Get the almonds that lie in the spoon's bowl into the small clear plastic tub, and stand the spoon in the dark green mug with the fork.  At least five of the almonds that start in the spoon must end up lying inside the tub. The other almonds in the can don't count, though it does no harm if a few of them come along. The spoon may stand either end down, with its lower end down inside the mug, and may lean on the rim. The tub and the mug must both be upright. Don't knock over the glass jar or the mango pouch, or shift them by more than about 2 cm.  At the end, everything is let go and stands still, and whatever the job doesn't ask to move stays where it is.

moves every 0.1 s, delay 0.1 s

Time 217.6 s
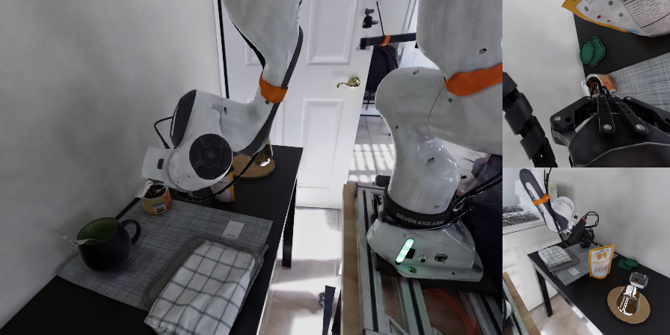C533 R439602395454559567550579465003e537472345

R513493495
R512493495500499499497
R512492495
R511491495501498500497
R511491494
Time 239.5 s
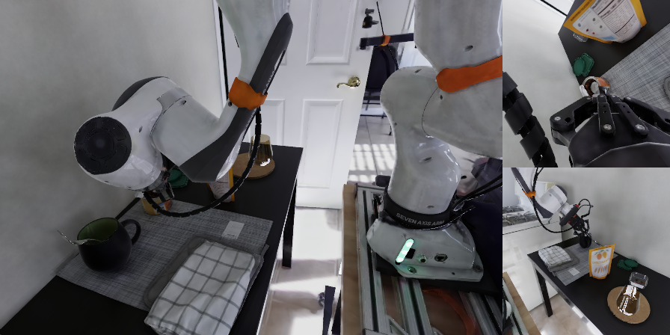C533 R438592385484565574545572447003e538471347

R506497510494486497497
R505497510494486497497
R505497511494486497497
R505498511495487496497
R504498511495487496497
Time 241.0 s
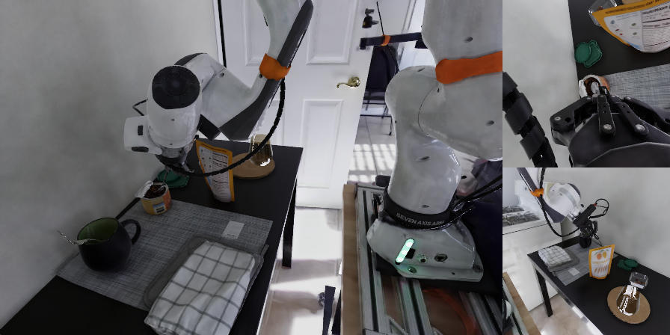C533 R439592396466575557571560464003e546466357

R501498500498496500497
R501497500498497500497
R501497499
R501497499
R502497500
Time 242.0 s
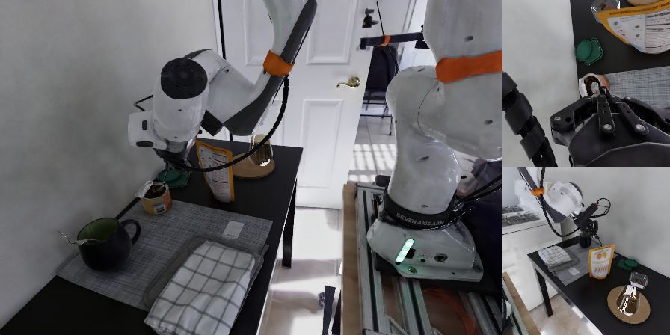C533 R439591397464576553573559465003e548466358

hold
R495500500499503500497
R491500499498506500497
R489500499497509500497
R488500499497511499497
R488502499497512499497
R488504498497512498497
R487507498497512498497
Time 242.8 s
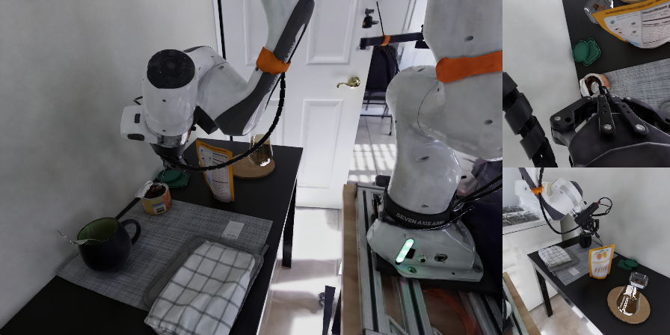C533 R438589397468579553569557455003e548466358

R487509498498512498497
R486510499498512498497
R486510499498512498497
R486510499498512498497
R487509498497512498497
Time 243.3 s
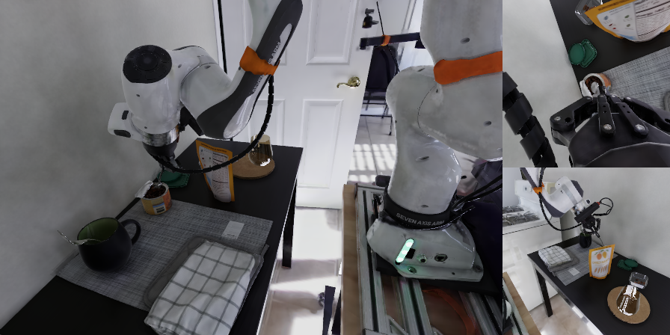C533 R435590396475581553562555444003e545467357

R488510498497512498497
R489511498497512497497
R490512499498511497497
R490513499498509497497
R490513499499508497497
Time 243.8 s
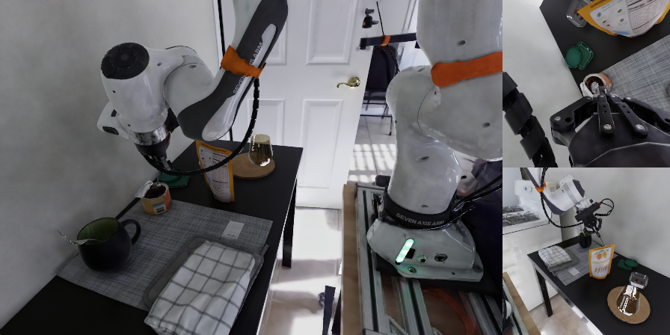C533 R433590396481583552555553435003e541469356

R490513499499508497497
R491514499498508497497
R492514498498508497497
R494514498499506498497
R496514498500505498497
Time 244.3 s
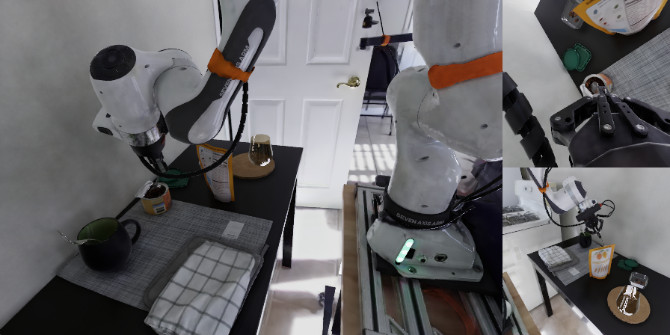C533 R432592397486584552551551430003e538470356

R497513497500504498497
R496513497500504499497
R495512497500504499497
R494511497501504500497
R494510497501504500497
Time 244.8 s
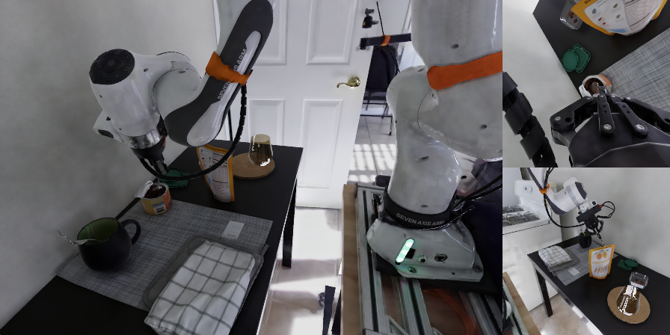C533 R432593398487585552551551430003e537471356

R493509497501504500497
R493508497501503500497
R494508497501503500497
R495508497501503500497
R497506498
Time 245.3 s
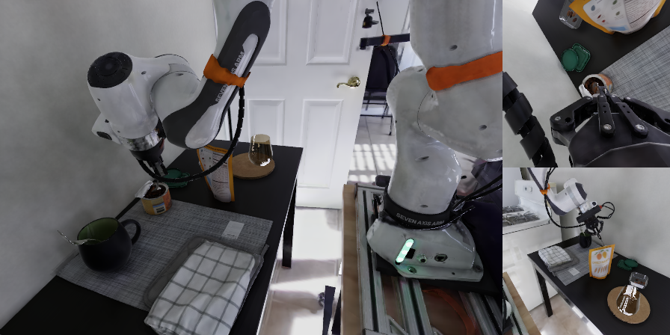C533 R431595397487584552550551430003e536472356

R498503499
hold
hold
hold
hold
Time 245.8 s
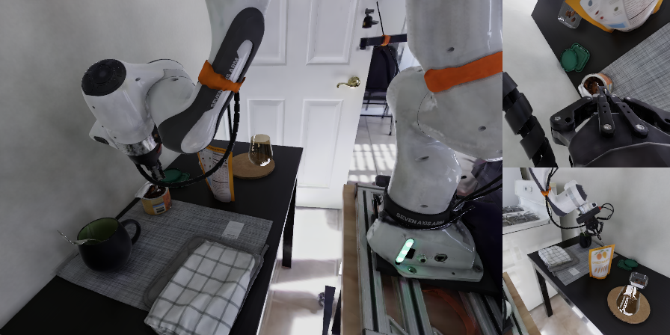C533 R430596397488584553548552429003e534473355

R502499500
R502499500
R502499500
R502499500
hold
R502499500
R502499500
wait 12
R499502500
R499503500
R499504500501500501497
R498504500
R498504500502500502497
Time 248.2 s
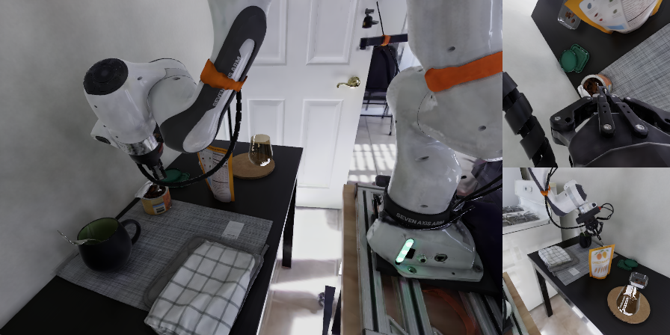C533 R431596397488584553549552429003e535473355

R497504500502500502497
R497505500502501503497
R497505499502501503497
R497505499502501503497
R496505499502501503497
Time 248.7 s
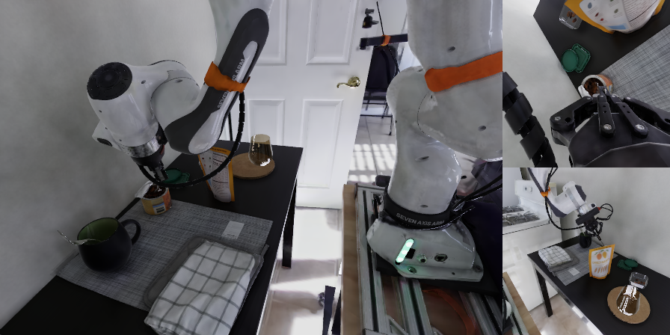C533 R431596397487583555548553431003e535473355

R496505499502501503497
R495505500503501503497
R495504500502501503497
R495504500502501502497
R495504500
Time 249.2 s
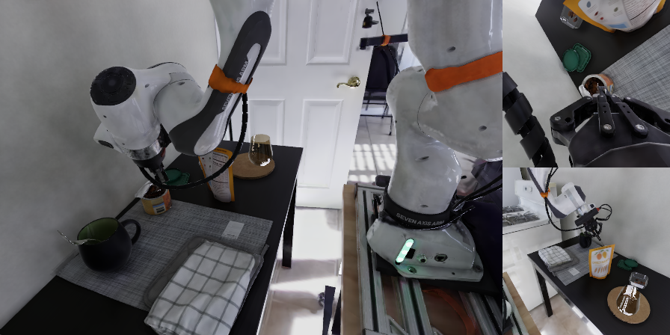C533 R431597397485582556547556432003e534473355

R495504501
R496504501
R496504501
R496502501
R496500501
